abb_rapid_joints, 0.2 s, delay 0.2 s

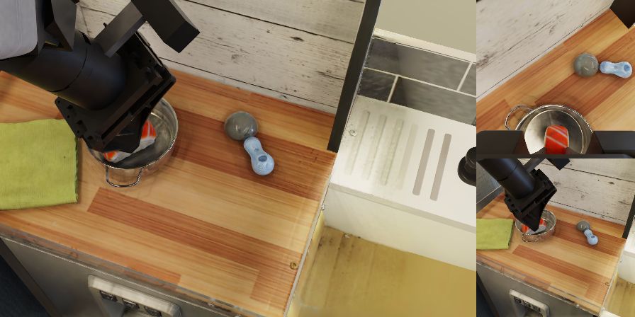R joints 17 98 54 -29 24 51, 317 55 24, 38 -31 -87, -62 -79 1, 19. Camera 15 -171 596, 48 16 -86, 32 -95 0
MoveAbsJ [16.5,97.7,53.9,-28.9,23.9,50.8], vmax, fine, tool0;
g_MoveTo 18.9;

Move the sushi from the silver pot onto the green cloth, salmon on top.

MoveAbsJ [16.5,93.1,53.6,-30.2,23.9,50.8], vmax, fine, tool0;
g_MoveTo 12.5;
